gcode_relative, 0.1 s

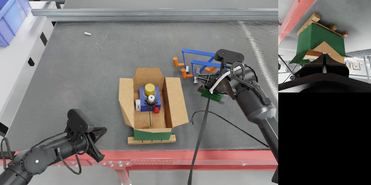R 359 -323 231, 53 -24 -81, 44 90 2, 22. L 243 90 189, 51 -64 -57, 79 62 1, 0. Camera 0 -9 746, 57 -5 -82, -10 -99 -1

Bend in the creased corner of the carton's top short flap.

T1 G91 G1 X-2.5 Y17.0 Z3.5 A-0.6 B-1.0 C2.2 S0.0
T2 G91 G1 X-0.6 Y-0.6 Z1.0 A0.0 B-0.4 C-0.3 S0.0
